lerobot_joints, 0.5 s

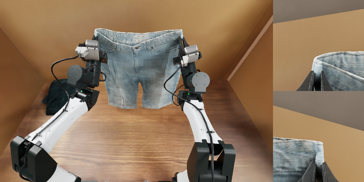R joints -4 90 74 57 -14 -10, 450 -238 558, 74 20 65, -1 -96 30, 9. L joints -23 94 84 44 -14 21, 465 108 563, 83 -7 55, 2 -99 -15, 9. Camera -41 -67 838, 64 2 -77, 1 -100 -3
{"right_j1.pos": -4.2, "right_j2.pos": 89.9, "right_j3.pos": 74.4, "right_j4.pos": 57.5, "right_j5.pos": -14.1, "right_j6.pos": -10.3, "right_grip.pos": 9, "left_j1.pos": -22.5, "left_j2.pos": 93.7, "left_j3.pos": 84.2, "left_j4.pos": 43.9, "left_j5.pos": -14.2, "left_j6.pos": 20.7, "left_grip.pos": 9}

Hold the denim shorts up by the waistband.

{"right_j1.pos": -0.8, "right_j2.pos": 95.1, "right_j3.pos": 66.6, "right_j4.pos": 68.6, "right_j5.pos": -9.8, "right_j6.pos": -13.5, "right_grip.pos": 0, "left_j1.pos": -18.2, "left_j2.pos": 97.7, "left_j3.pos": 77.6, "left_j4.pos": 53.3, "left_j5.pos": -8.4, "left_j6.pos": 18.1, "left_grip.pos": 0}
